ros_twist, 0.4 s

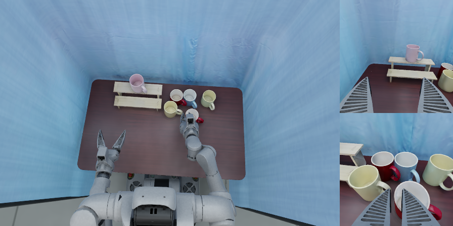R 480 -140 100, 73 6 -68, 9 -100 1, 26. L 336 260 223, 93 1 -38, 2 -100 3, 119. Camera 67 -41 1412, 31 0 -95, 2 -100 1

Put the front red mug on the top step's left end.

right_twist: {linear: {x: 0.014, y: 0.000, z: -0.029}, angular: {x: 0.00, y: 0.00, z: 0.00}}
right_gripper: {position: 0.027}
left_twist: {linear: {x: 0.000, y: 0.000, z: 0.000}, angular: {x: 0.00, y: 0.00, z: 0.00}}
left_gripper: {position: 0.119}
